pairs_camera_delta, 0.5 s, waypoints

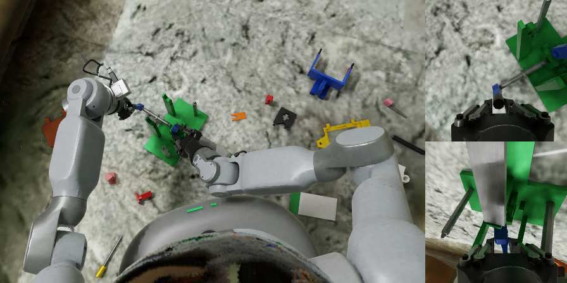R -117 -39 1193, -48 -44 76, -55 82 13, 24. L -257 -111 1206, 13 -3 99, 49 87 -4, 19. Camera 1261, 0 -24 -97

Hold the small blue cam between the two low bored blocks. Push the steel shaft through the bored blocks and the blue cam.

R: position x=-2 y=+1 z=+6 rotation rx=-2.9 ry=+4.1 rz=-1.2 grip=-24 | L: position x=+0 y=+0 z=+0 rotation rx=-0.1 ry=+0.0 rz=+0.0 grip=-19
